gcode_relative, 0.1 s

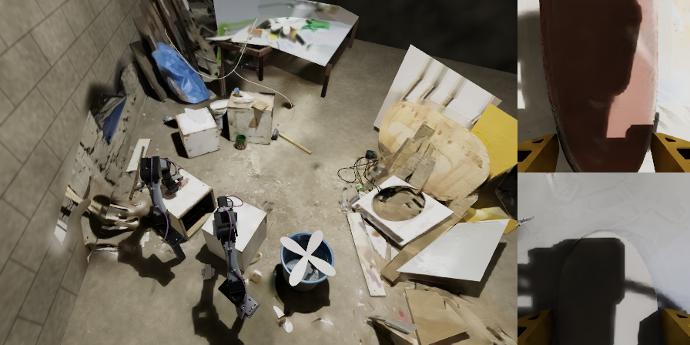R 311 94 335, 32 25 -91, 62 -78 0, 65. L 227 543 345, -1 0 -100, -2 -100 0, 56. Camera -231 -598 1770, 51 41 -76, 63 -77 0

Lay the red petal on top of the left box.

T1 G91 G1 X-0.3 Y-0.2 Z-1.2 A0.0 B0.0 C0.0 S60.5
T2 G91 G1 X-0.7 Y-1.4 Z-2.8 A-0.1 B0.1 C-0.1 S51.3
